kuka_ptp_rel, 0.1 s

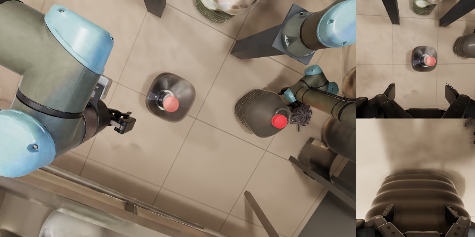R joints -25 16 87 -191 -123 94, -185 -667 145, -48 26 -84, -47 -88 -1, 87. L joints 267 -95 101 -96 -84 -3, -461 170 988, 0 -12 -99, 0 -99 12, 87. Camera -314 85 1531, -18 -14 -97, 43 -90 5

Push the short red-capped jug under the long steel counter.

R: PTP_REL {A1 -0.04, A2 -0.04, A3 0.04, A4 -0.37, A5 -0.41, A6 -0.04}
R: GRIP(87.6)
L: GRIP(87.1)
